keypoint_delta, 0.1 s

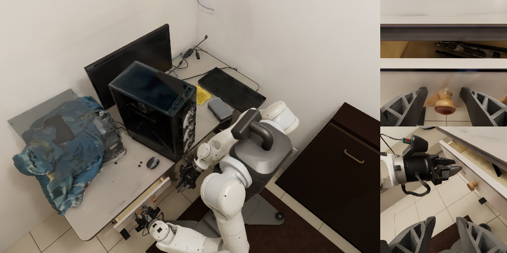R -47 1156 383, -61 60 -52, -33 41 85, 29. L -255 1258 300, -59 55 59, 70 0 71, 42. Camera 1194, 1 83 56, 100 -1 0

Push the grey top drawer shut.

R500500500501498496498502504 L491497509500498501499498502
